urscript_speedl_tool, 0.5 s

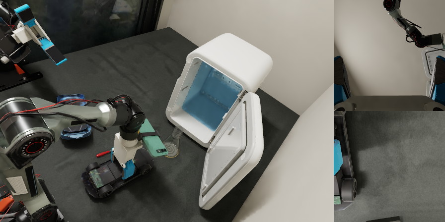R 38 743 425, 1 100 1, 61 0 -79, 58. L -254 414 616, 56 -39 -74, 55 84 -3, 156. Camera 786, 19 69 70, 96 -27 0

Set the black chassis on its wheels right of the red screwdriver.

speedl(in_tool([-0.001, -0.001, 0.025, -0.01, -0.01, 0.01]), a=5) # right
rq_move(227) # right
speedl(in_tool([0.000, 0.000, 0.000, 0.00, 0.00, 0.00]), a=5) # left
rq_move(0) # left
